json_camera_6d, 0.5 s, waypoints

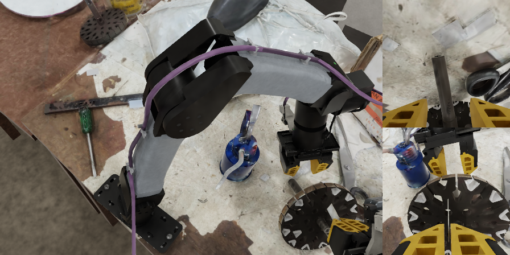R 250 164 575, -23 -44 87, 97 -7 22, 1. L 232 86 709, 12 73 67, 99 -13 -4, 34. Camera 729, 0 -53 -85
{"right": {"position": [0.250, 0.164, 0.575], "rotation": [0.041, -0.896, -0.442, 0.972, -0.066, 0.224], "gripper": 0.001}, "left": {"position": [0.232, 0.086, 0.709], "rotation": [-0.054, -0.667, 0.743, 0.991, -0.125, -0.041], "gripper": 0.034}}

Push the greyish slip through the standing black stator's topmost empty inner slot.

{"right": {"position": [0.257, 0.153, 0.587], "rotation": [-0.019, -0.857, -0.515, 0.985, -0.105, 0.140], "gripper": 0.000}, "left": {"position": [0.226, 0.106, 0.729], "rotation": [-0.177, -0.615, 0.768, 0.982, -0.160, 0.097], "gripper": 0.034}}
